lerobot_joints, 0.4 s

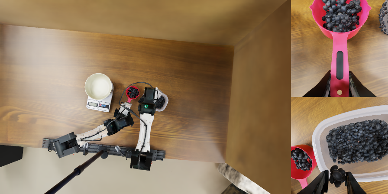R joints -2 94 71 -54 0 32, 342 -259 117, 24 0 -97, -53 -84 -12, 20. L joints -62 117 69 -12 -29 -38, 286 -124 39, 64 -17 -75, -28 -96 -2, 20. Camera 271 -250 1342, 7 1 -100, 10 -99 0
{"right_j1.pos": -1.6, "right_j2.pos": 93.8, "right_j3.pos": 70.5, "right_j4.pos": -53.7, "right_j5.pos": 0.2, "right_j6.pos": 31.9, "right_grip.pos": 22, "left_j1.pos": -62.3, "left_j2.pos": 116.7, "left_j3.pos": 69.2, "left_j4.pos": -11.8, "left_j5.pos": -29.4, "left_j6.pos": -38.1, "left_grip.pos": 22}

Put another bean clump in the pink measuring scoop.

{"right_j1.pos": -1.3, "right_j2.pos": 92.5, "right_j3.pos": 69.2, "right_j4.pos": -54.0, "right_j5.pos": 0.1, "right_j6.pos": 31.8, "right_grip.pos": 20, "left_j1.pos": -62.3, "left_j2.pos": 116.7, "left_j3.pos": 69.2, "left_j4.pos": -11.8, "left_j5.pos": -29.4, "left_j6.pos": -38.1, "left_grip.pos": 0}
